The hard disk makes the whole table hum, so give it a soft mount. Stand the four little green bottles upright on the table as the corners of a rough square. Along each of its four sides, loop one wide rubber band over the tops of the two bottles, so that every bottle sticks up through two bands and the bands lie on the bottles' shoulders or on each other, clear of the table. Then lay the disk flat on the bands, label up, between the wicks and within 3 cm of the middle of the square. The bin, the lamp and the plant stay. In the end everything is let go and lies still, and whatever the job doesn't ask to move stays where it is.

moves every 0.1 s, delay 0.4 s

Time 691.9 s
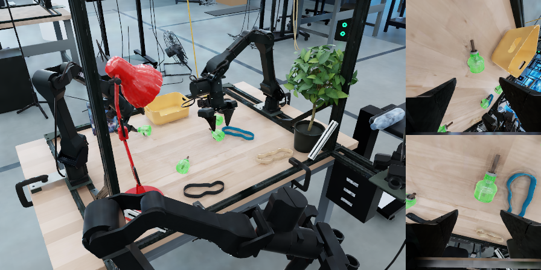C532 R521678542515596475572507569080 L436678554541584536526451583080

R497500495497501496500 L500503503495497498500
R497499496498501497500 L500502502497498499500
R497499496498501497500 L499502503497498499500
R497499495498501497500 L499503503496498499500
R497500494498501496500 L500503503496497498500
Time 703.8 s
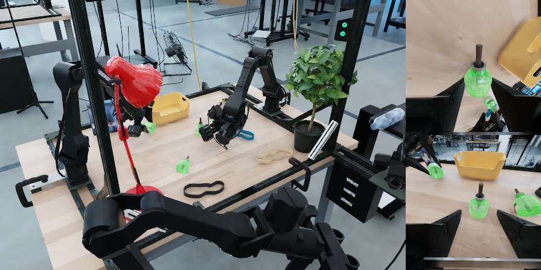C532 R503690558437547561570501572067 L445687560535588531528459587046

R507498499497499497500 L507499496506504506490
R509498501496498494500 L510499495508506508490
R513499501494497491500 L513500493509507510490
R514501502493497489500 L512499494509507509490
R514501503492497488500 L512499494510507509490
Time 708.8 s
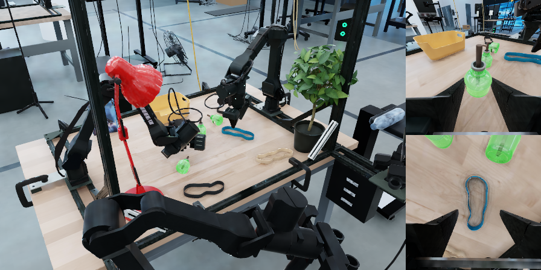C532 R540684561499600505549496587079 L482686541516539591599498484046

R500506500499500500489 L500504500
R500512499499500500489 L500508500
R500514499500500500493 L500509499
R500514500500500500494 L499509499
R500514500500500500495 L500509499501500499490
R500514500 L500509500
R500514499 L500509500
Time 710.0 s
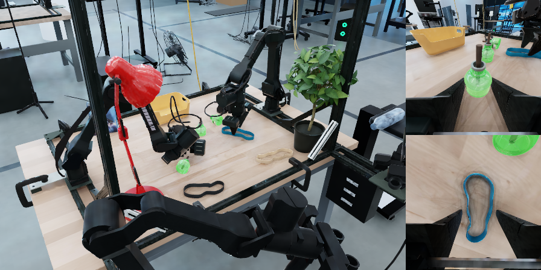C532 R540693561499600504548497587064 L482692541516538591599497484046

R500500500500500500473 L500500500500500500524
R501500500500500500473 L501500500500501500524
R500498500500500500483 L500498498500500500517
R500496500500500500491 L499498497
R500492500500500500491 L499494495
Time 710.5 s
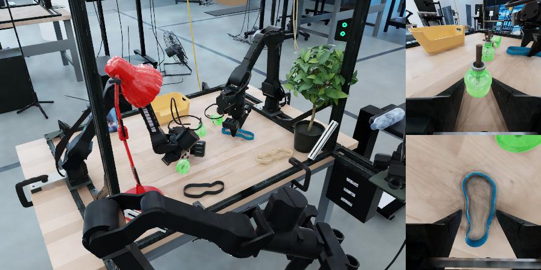C532 R540695561499600504549497587055 L482693541516538591599497484051

R499488500500501500491 L499490493
R497487499500503500490 L498489491
R495487498499505500490 L498489491
R492489498499509500490 L498488492
R490490497500512500490 L497489491
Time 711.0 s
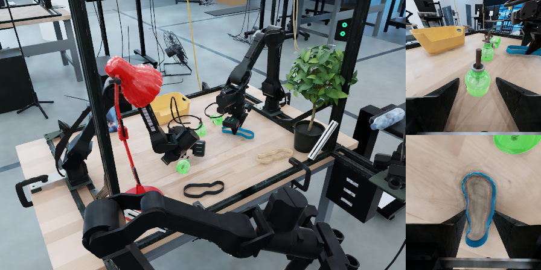C532 R540692561499600504549497587048 L482691540516538591599498484068

R489491496500513500490 L498490490497501501500
R489491497500513500490 L499492489494501502500
R488491497499513500490 L500495487488501503512
R488491497499513500490 L500497486484501503512
R489491497500513500490 L501499485482502504508
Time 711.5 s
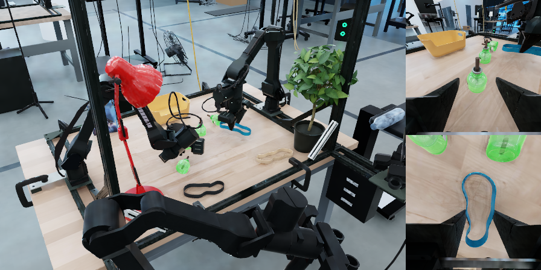C532 R536687559500600505562497579048 L481686535516539591599498484068

R489491497500513500490 L501498485482502504500
R489491497500513500490 L501499485481502504500
R488491498499513501490 L501499485481501504500
R489491497499512500490 L501499485481501504500
R489491497500513500490 L501498484481501504500
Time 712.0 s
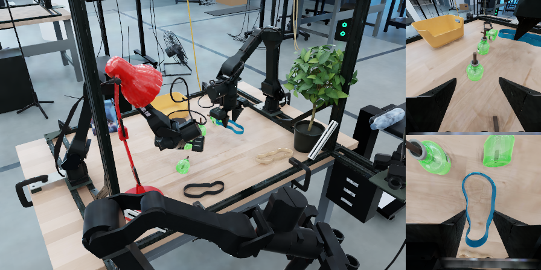C532 R529683558501600505578497562048 L480684528514562577598501482079

R489491496500513500490 L501498484481502504500
R489491496499513500490 L500499484481502505500
R488492497499513500490 L501498484481502504500
R488492497500513500490 L500498484481502504500
R489492497500513500490 L500499484481502505500
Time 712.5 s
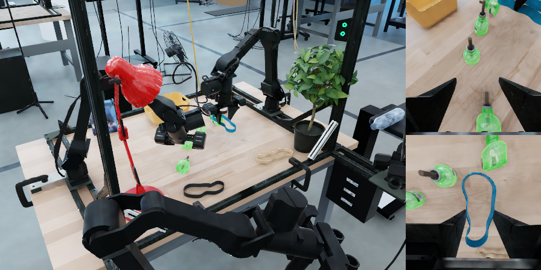C532 R523679556501600504590497543048 L480684519508585553598502481079

R488491497500513500490 L500499483481502505500
R487492497499513500490 L500498483481501504500
R487493497499513500490 L500498484482501504500
R487494496500513500490 L500498484482502505500
R488495496500513500490 L501497484481502504500
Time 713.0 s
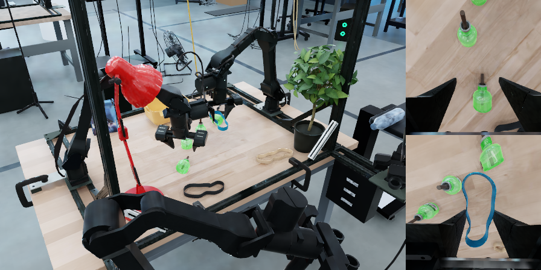C532 R517675554502600504597497524048 L480683511502597525598503479079

R487496496500513500490 L500498484481502504500
R486497497499513500490 L500498485483501504500
R486497497499513500490 L500499489487501503500
R487497496500512500490 L501499492491501502500
R492499497500508500490 L500499496496501501500
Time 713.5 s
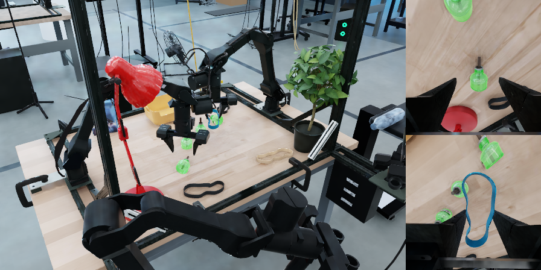C532 R510672553503600503600497502048 L480681503495600493597504477079

R492499498500507500490
R491499498500508500490
R491498497499508501490
R492499498500508500490
R492499498500508500490
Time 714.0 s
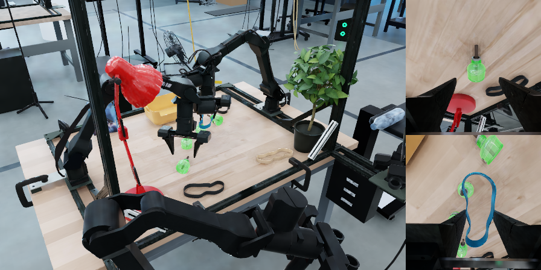C532 R503672552504600503598497483048 L480680499491597477597504476079

R492499498500507500490
R494500498500505500490
R494500499500505500490
R495500499499505500490
R494499499499505500490
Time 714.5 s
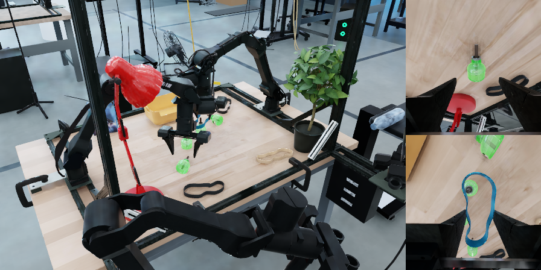C532 R498671551504600502595497468048 L480680499491597477597504475079

R495499498500505500490
R496499498500505500490
R497500499500503500490
R496500499500503500490
R496499499500504500490
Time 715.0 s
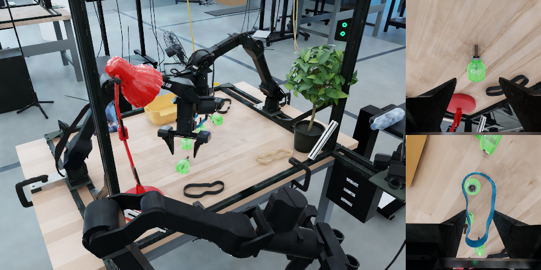C532 R495671550503600502592498461048 L480680499491597477597504475079

R495499499500504501490
R495499499500504501490
R496500498500504500490
R496499498499504500490
R496499499499503500490
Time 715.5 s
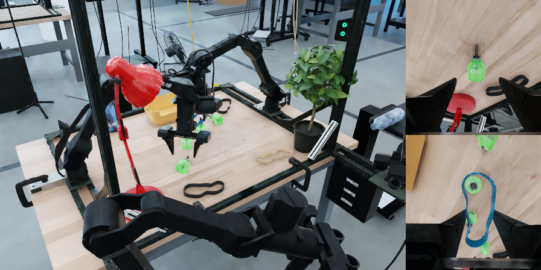C532 R493671550504600502589497455048 L480680499491597477597504475079

R495500499500504500490
R496500499
R498499499
hold
hold
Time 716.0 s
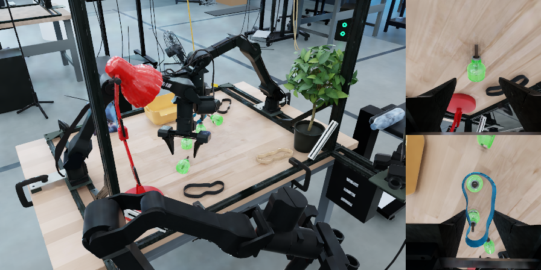C532 R491671549503600501586498449048 L480680499491597477597504475079

hold
R500506500 L500505499500500500490
R500512501 L500511499500500500490
R500515501 L499514498500500500493
R500511501 L500511499
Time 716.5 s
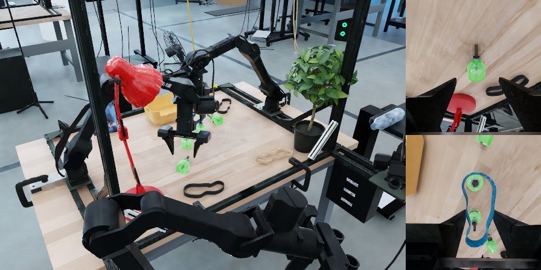C532 R490671549504600501585498448048 L480680499491597477597504475079

R500512500 L500510498
R500513501 L500512498
R499514500 L499514498
R500512500 L500511498
R500513500 L500511498
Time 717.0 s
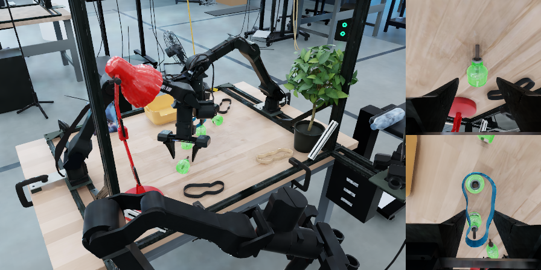C532 R491677550504600502585497448048 L479685498491597477597504475070

R500514500 L500512499
R500510500 L500509499
R500505500 L500505499
R500503500 L500503499
R500502500 L500502500
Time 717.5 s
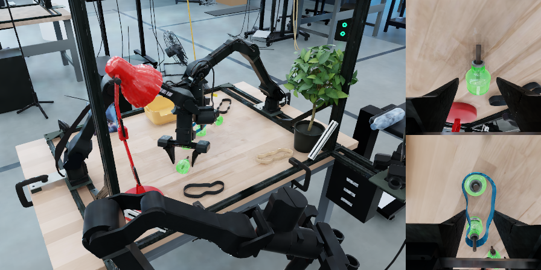C532 R491683550504600502585497448048 L479690497491597477597504475070

hold
R500500500500501500520 L500501500500500501467
R500500500500501500520 L501500500500500500467
R500500500500500500515 L500500499500500500479
L500500500500500500491
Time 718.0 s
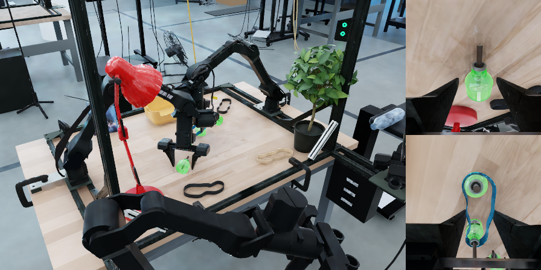C532 R491686550504600502585497448048 L479693497490597477597504475070

L500500500500500501491
L500500500500500500491
hold
R500498500 L499499500
R500497500 L500496500
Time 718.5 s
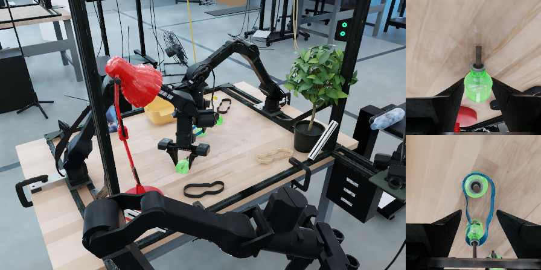C532 R491686550504600502585497448066 L479693497490597477597504475046

R500492500 L501492500
R500489500 L500488500
R501486501 L502489503503500499490
R501487502499498501500 L505491504506501497490
R503489505498494501500 L507494507509502495490
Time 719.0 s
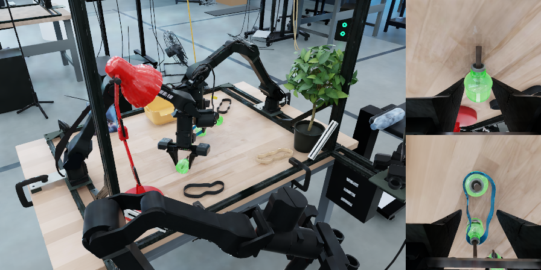C532 R491685550504600502585498448066 L479692497490597477597504475046

R504490507498491501500 L509496509512503493490
R505493510497489501500 L510498511513503493490
R505493510496488501500 L510498511513503493490
R506495511496488501513 L510499511513503493490
R507495510496488502513 L511499511514503492490
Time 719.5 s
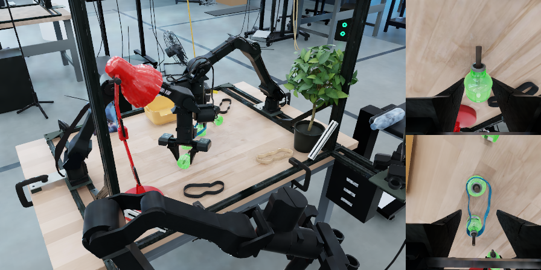C532 R492678552503600500588497453066 L482688499496599488596501473046

R507497511497488502508 L511498511514503492490
R507498512497488501500 L510498511514503493490
R507499512496487501500 L511498511514504493490
R507501512496487501500 L511498511514504493490
R507501511496487501500 L511498511514503492490
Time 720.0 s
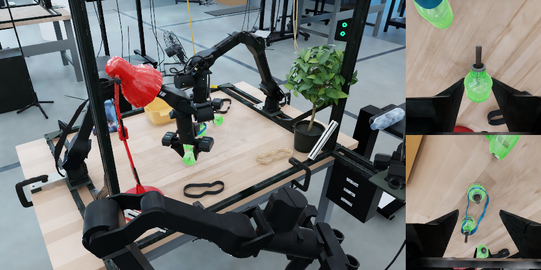C532 R496676556502600493596497473078 L487688505509599511594495467046

R507501511496488502500 L510498511514503492490
R507502511496488502500 L510498511514503492490
R508503512497488501500 L510498511513503493490
R508503511497487501500 L510497510513503493490
R507502511496487501500 L510497511514503493490
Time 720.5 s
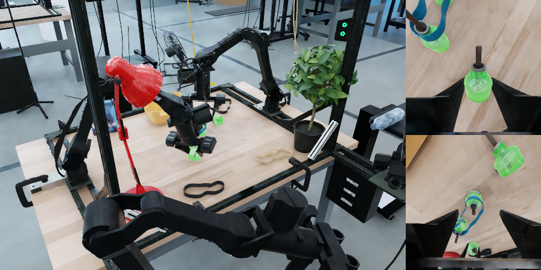C532 R500675562502599487600497494078 L493688512523592533591492460046

R507503511496488501500 L510497511514503492490
R507502512496488502500 L511498510514503492490
R508503511497488502500 L510499510514503493490
R508503511497487501500 L510498511514503493490
R507502511496487501500 L510498511514503493490
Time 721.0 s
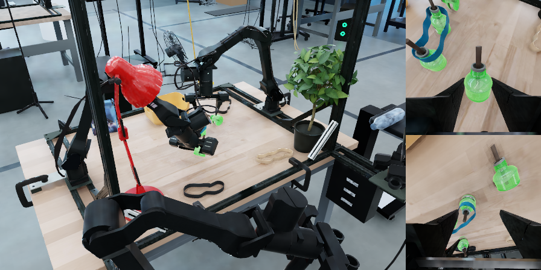C532 R505677568504598480599499515078 L498687518536578551587491452046

R508502511496488501500 L509498510513503493490
R505502507498493501500 L505499506508502496490
R504502506498493501500 L505499505507501496490
R505502507497492501500 L506499507509501495490
R505501508497492501500 L506499507509502496490
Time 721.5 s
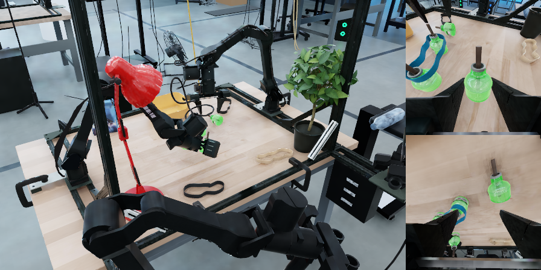C532 R509677573507596474593503536078 L504686523549558565583491445046

R504501507498493501500 L505498505508502496490
R505502506498493501500 L506499506508502496490
R504502506498492501500 L505499506508502496490
R503501505499494500500 L504498504506501497490
R503501505499495500500 L503499504505501498490
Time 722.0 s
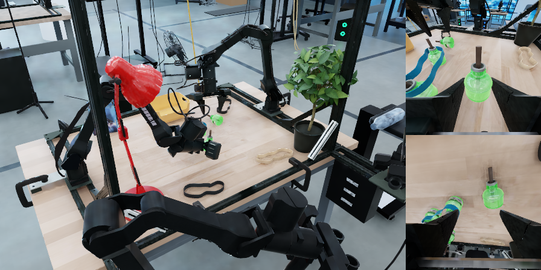C532 R512678577508595471589506546078 L507686527555545570580493441046

R503501504498495500500 L503500503505501498490
R503501505498495500500 L503500503505501498490
R503501504499496501500 L503500503504501498490
R503501504499496501500 L503499503504501498490
R502501503499497500500 L502499503503500498490
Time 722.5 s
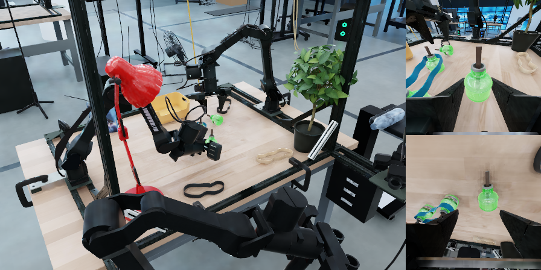C532 R514679579511594469583509555078 L509685529559535573579495438046

R502500503499497500500 L502499502502500498490
R502501503499496500500 L501500501502501499490
R502501503499496501500 L502499501
R502501504499496501500 L501500501502501500490
R502501503499496500500 L501500501
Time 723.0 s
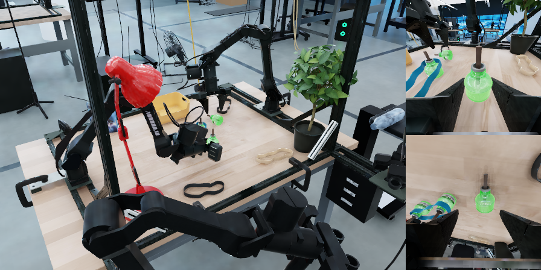C532 R515679581512594467580511559078 L511685530561528574578496437046

R503500503499496500500 L501499501502500499490
R502500503499497500500
R503501504499497500500
R502501503499497501500
hold
